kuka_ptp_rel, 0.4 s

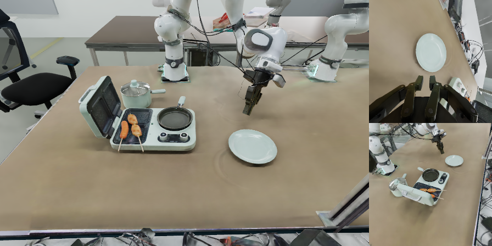R joints 47 26 -5 -113 -50 135 35, 545 338 102, 47 -35 -81, 57 -58 58, 19. Camera 1247 35 619, -77 2 -64, 2 100 0

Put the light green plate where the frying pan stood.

PTP_REL {A1 1.63, A2 5.13, A3 -0.09, A4 4.72, A5 -4.21, A6 -0.50, A7 -0.93}
GRIP(19.0)
